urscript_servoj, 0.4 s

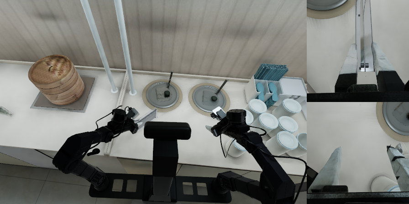R joints 14 63 -58 35 7 -20, 245 -262 247, 62 29 -73, 53 -84 12, 66. L joints -30 81 -37 -14 -12 12, 285 125 168, 53 -61 -58, -74 -67 2, 22. Camera -140 31 1021, 55 2 -84, 2 -100 0
servoj([0.2394, 1.0928, -1.0109, 0.6034, 0.1194, -0.3564]) # right
rq_move(88) # right
servoj([-0.5274, 1.4151, -0.6403, -0.2421, -0.2171, 0.2146]) # left
rq_move(200) # left

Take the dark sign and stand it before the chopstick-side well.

servoj([0.3515, 1.3424, -1.3068, 0.8051, 0.1920, -0.5301]) # right
rq_move(89) # right
servoj([-0.5109, 1.5078, -0.8224, -0.1396, -0.4408, 0.3882]) # left
rq_move(255) # left
